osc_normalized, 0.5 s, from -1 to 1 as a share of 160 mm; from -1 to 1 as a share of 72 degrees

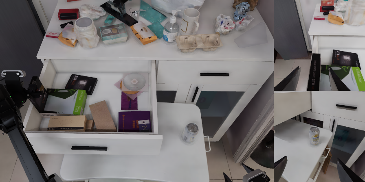R 253 -279 210, 84 48 -26, 49 -87 0, 88. L 444 578 384, 93 14 -34, 15 -99 0, 51. Camera -33 71 1076, 58 8 -81, 13 -99 0

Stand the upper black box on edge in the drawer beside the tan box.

[0.000, 0.000, 0.000, 0.000, 0.000, 0.000, -1.00, -0.003, 0.009, -0.005, -0.001, -0.002, -0.005, -0.21]
